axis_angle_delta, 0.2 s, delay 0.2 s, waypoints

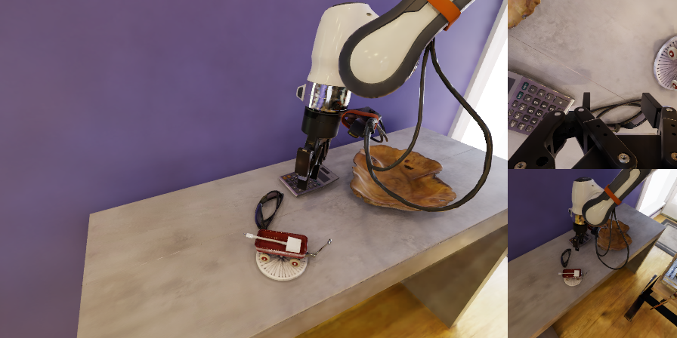R 521 411 99, -3 17 -99, -46 87 16, 60. Camera 146 759 453, 74 -41 -54, -50 -86 -3

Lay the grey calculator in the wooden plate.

position: 2.0 -4.6 0.0; rotation: 0.65 0.26 -0.71 6.6; gripper: 5.3
